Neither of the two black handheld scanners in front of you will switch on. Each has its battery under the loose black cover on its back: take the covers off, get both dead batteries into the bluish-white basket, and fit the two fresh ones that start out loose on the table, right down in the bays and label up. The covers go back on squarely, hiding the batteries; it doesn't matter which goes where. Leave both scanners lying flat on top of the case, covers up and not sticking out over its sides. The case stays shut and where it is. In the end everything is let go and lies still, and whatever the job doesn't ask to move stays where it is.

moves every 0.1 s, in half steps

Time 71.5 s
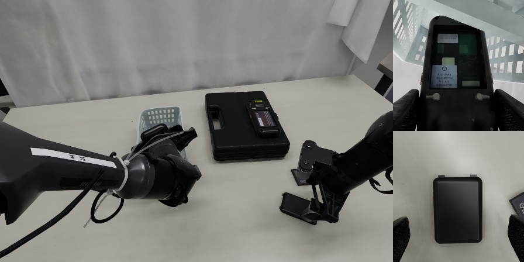C544 R562620315477597512544499590090 L474604347472544585412523460069

L502494502
L502496500
L502496500
L502496500
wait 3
R498514502500500500484 L495488506493494491490
R494528503502500500484 L489478511487488485490
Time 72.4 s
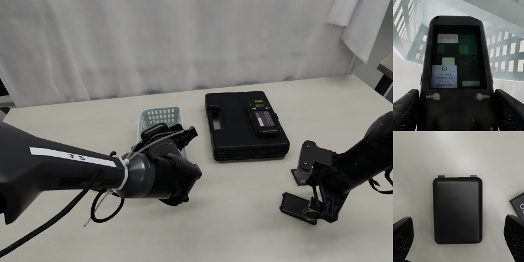C544 R562621316477596512544499590079 L475603347472545585412524458069

R494542503500500500491 L484464517480482476490
R492548501 L480458518475480469490
R496544500 L478456518471482465490
R498540498 L478456516470486461490
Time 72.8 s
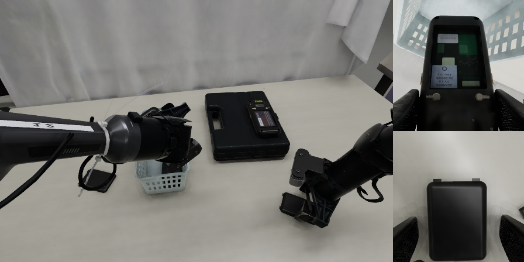C544 R561628316477596513544499590074 L471595350470559575423531445069

R500526498 L478456516472490457490
R498514496 L480454518474492455490
R498504496 L480454518476498454490
R499502494 L482452518478500452490
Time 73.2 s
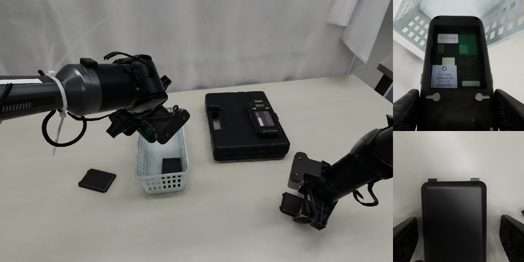C544 R561631317477596513544498590074 L465587352478575562435537433069

R499502494 L484452519483504448490
R498502496 L486452521485506446490
R498502496 L514444499499510450490
L540436480510512455490
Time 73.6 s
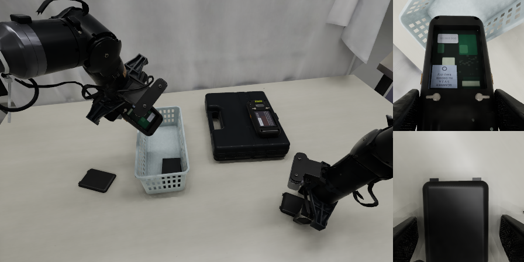C544 R561631316477596513544498590074 L460581352497584555446544429069

L548446478515510465490
L555460475519508472490
L557470473520504476490
L559490469519502474490
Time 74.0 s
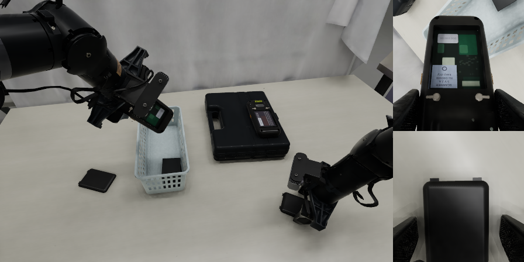C544 R561631316477596513544498590074 L466576346507580560450555433069

L559502471519500472490
L555514473515500469490
L555522473513500469490
L555524473511500467490
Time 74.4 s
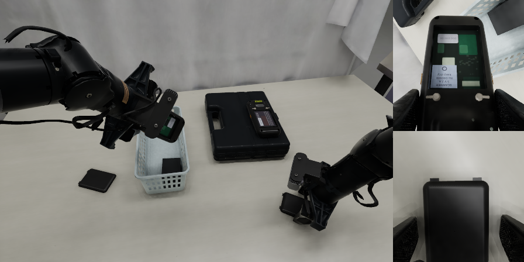C544 R561631316477596513544498590074 L472581340513576564457563435069

L557522473509502467490
L557522471507502465490
L559522469504504462490
L559524467500504460490
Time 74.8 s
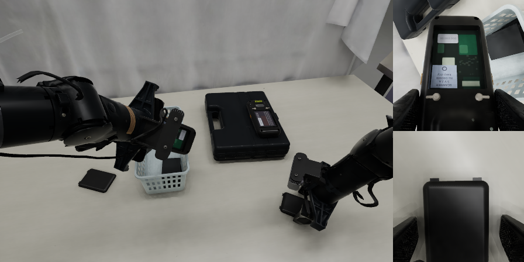C544 R561631316477596513544498590074 L478587334522573565466568435069

L559526467498506460490
L560526465494506459490
L560526463492506459490
L560526461486506458490
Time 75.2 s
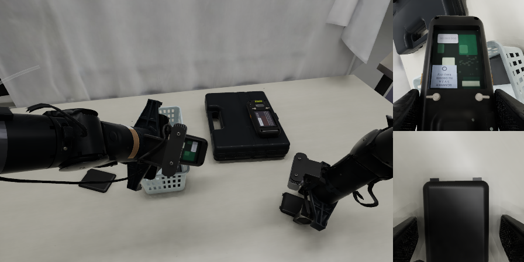C544 R561631316477596513544498590074 L484593329533570563478571433069

L558530459482506458490
L558534459478506460490
L558536457474504459490
L558534459472502459490
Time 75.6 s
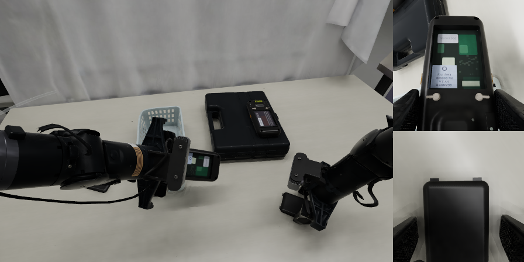C544 R561631316477596513544498590074 L489600322545571555488566426069

L558532459470502459490
L556530459468502459490
L554532457466504461490
L551534455461504462490
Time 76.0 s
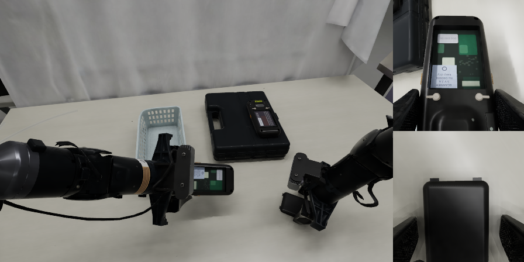C544 R561631316477596513544498590074 L496605317555570546497557418069

L551534455459502464490
L549534454457500466490
L547534454455502468490
L547536454454502472490
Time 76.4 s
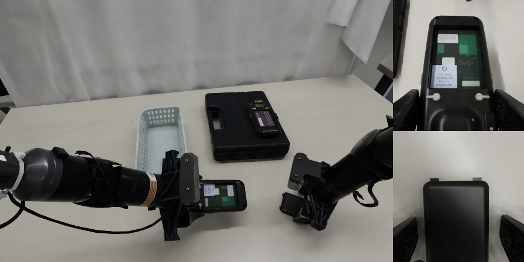C544 R561631316477596513544498590074 L502613310564570530505536407069

L547534454454502474490
L548532456454502474490
L548524458456502476490
L539512470468502479490
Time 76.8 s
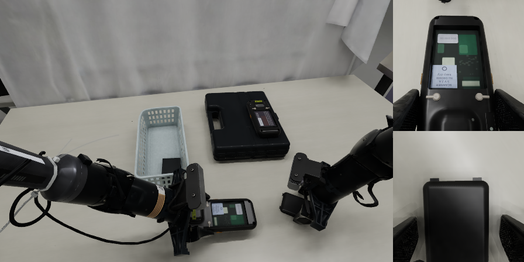C544 R561631316477596513544498590074 L507620304569570516507515401069

L532510477474502481490
L528510481477502484490
L528510483479502484490
L524506484483500484490
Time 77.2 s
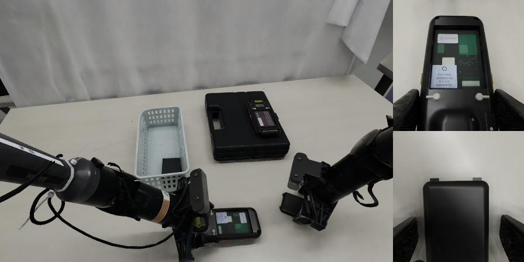C544 R561631316477596513544498590074 L509624301571570509507505400069

L521504488487500485490
L519502492491500485490
L519500494493500485490
L519502494495502487490
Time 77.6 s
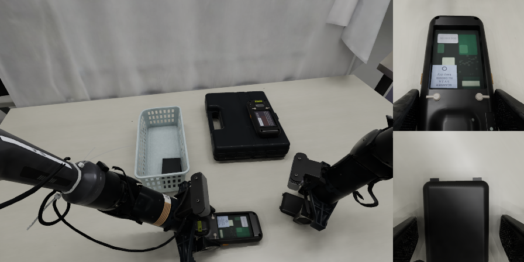C544 R561631316477596513544498590074 L509626300572569507507503400069

L516504496495502489490
L515502495495500489490
L511500495495500491490
L509498495495498491490
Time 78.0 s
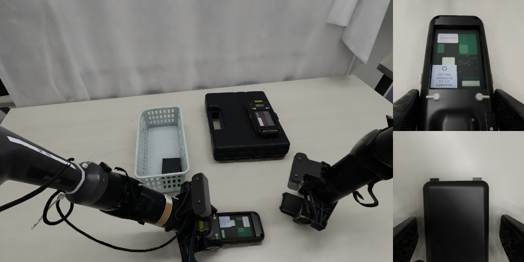C544 R561631316477596513544498590074 L510627300573568507506503400069

L508498497495498491490
L506498497495498491490
L506498497493498491490
L507498495495500493490
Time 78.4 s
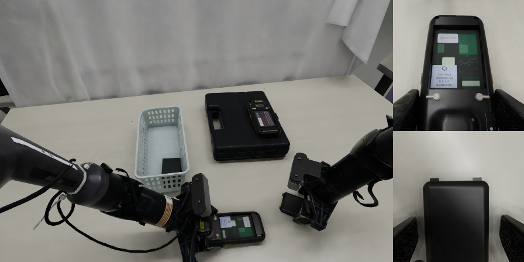C544 R561631316477596513544498590074 L511627300574567506507502400069

L507496495496500496490
L504498496
hold
hold
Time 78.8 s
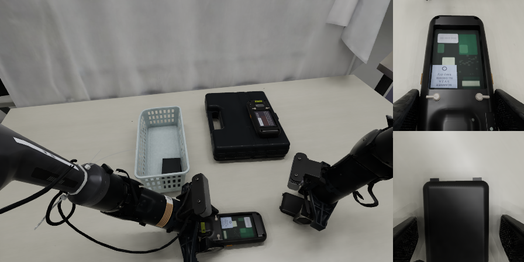C544 R561631316477596513544498590074 L512627300575566506507500400069

hold
R500500500500498500478 L500498498500500500522
R500500500500498500478 L500498500500500500522
R502500502502500500489 L498500500500500500514
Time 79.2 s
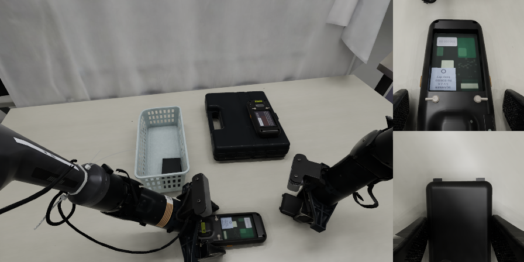C544 R560631315476596512543500590057 L512627300576565505507500400089

R504500504 L496502502
R504500504 L496502502
hold
R502500502500500498506
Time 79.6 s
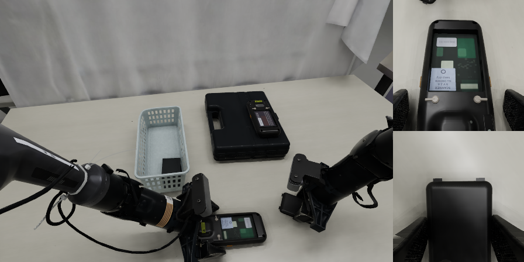C544 R560631315476596512543499590057 L512627300576565505507500400089

hold
L494472501
L491442505502500504500
L493448505
R501468514502504500500 L465446507510490505510
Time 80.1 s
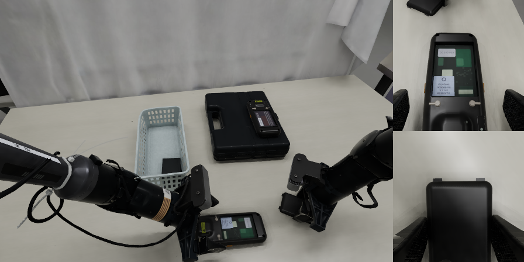C544 R560631316476596512544499590057 L511619299575566506507501400092

R498436526504506498500 L441440510518480504510
R493424548506512499500 L426442513522474504505
R485426557506516501500 L426450515522474502500
R482434563506518503500 L430460515522476502500
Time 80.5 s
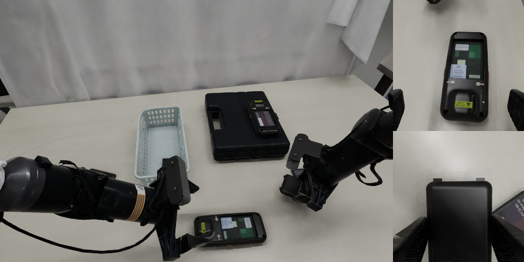C544 R560621324479596519551494586057 L500609300573565522519512402099

R486450547504514502500 L449472513516482504500
R485452549504516504500 L447472513518482504500
R485448555504518504500 L441466510518480504500
R482442565504522504500 L431462511522478504500
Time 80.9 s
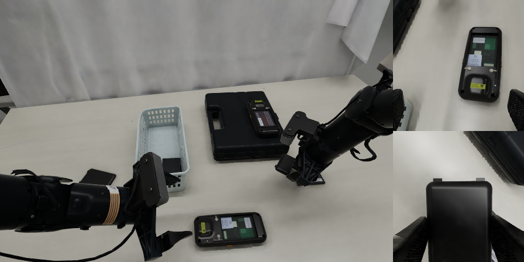C544 R558614334480595525560491579057 L491603301569563536528522407099

R486456547502516502500 L447472511516482504500
R486462541500516504500 L445470511516482504500
R488462543500518504500 L437464510516480504500
R487456551502520504500 L425458511518476504500
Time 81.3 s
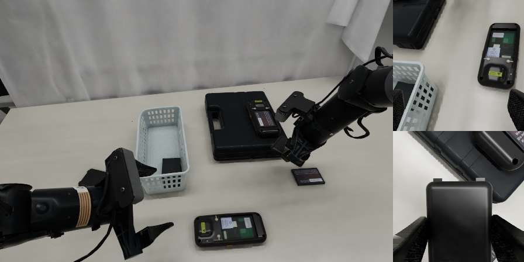C544 R556608343482594529569491572057 L482597303564559549537532413099

R489466535500514502500 L445472509514482503500
R491474527498512502500 L445472509512482501500
R492478523498514502500 L437466508512480499500
R491474527498516504500 L425458509514476499500
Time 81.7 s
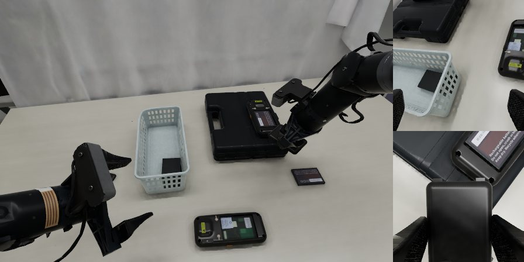C544 R555605349483593532575491565057 L472591304559554560546539420099

R492478519498512502500 L445470507510482501500
R491474527498516504500 L449474505508482501500
R490472539496524504500 L445474505506480499500
R489472549493536505500 L439472506506478499500
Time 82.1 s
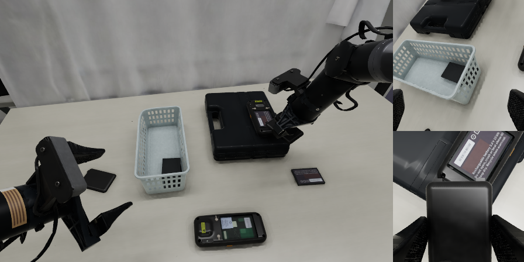C544 R554602356485593533583493556057 L463585305552550569554543428099

R489474553491542505500 L437476506504478498500
R489484549489546505500 L437482506502478498500
R491494547489548505500 L437486506500476498500
R492506543487550505500 L435494504494476499500
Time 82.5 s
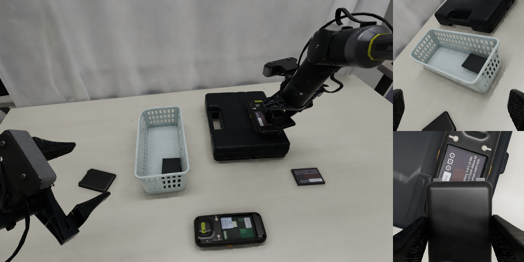C544 R552601365491594532594498533057 L453582306543548577564544437099

R494512544488550503500 L435500504492476503500
R494514538488544501500 L433510504485474505500
R497514534490540499500 L433516506483474506500
R498506518494524499500 L435520506480474504500
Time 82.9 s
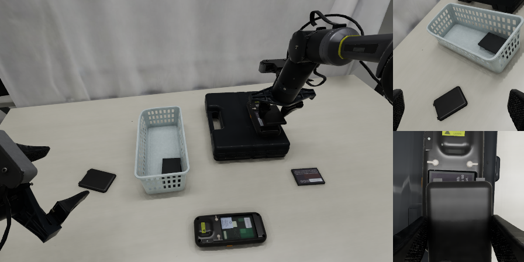C544 R551605372497596528600501509057 L442584306529555578572541444099

R501496506496512500500 L437516508480476502500
R502490498 L439514506478476496500
R502486498 L443514507478476494500
R500486496 L463508505485484493500
